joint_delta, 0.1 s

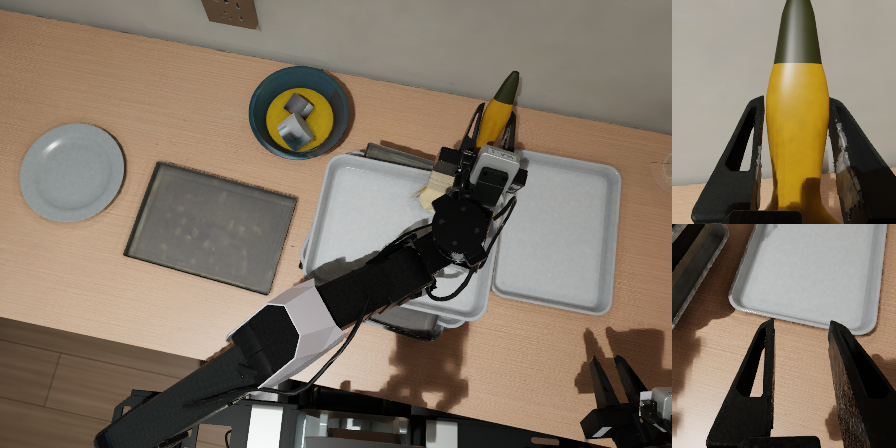R joints -7 33 -26 16 14 -5, 174 -312 181, 87 13 -48, 13 -99 -4, 27. L joints -57 145 -129 -33 43 13, 465 -132 272, 97 -22 6, -22 -98 1, 34. Camera 184 44 865, 21 2 -98, 8 -100 0

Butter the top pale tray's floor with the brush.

R391706312659597465499 L520470553480486497466
